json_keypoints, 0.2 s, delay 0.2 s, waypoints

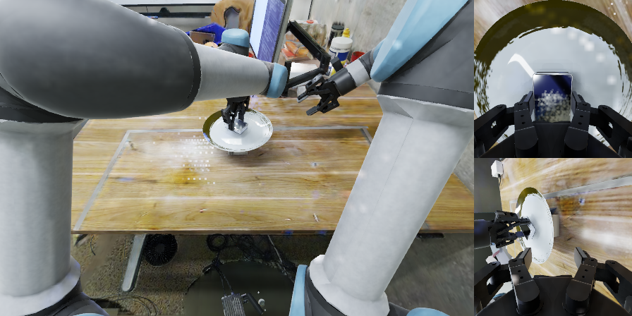R 651 -214 196, 0 77 -64, 0 -64 -77, 60. L 652 26 126, 0 0 -100, 80 -60 0, 49. Camera -4 30 628, 69 -1 -72, -1 -100 -1
{"right": {"points": [651.5, -305.5, 273.4, 651.4, -187.9, 226.9, 651.4, -239.3, 165.6]}, "left": {"points": [651.7, 25.8, 246.3, 679.1, 5.3, 126.3, 624.3, 46.8, 126.4]}}

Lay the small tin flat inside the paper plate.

{"right": {"points": [651.5, -305.4, 273.2, 651.3, -187.7, 226.6, 651.5, -239.5, 165.1]}, "left": {"points": [652.3, 25.5, 232.9, 663.7, 16.9, 112.9, 640.7, 34.0, 112.9]}}
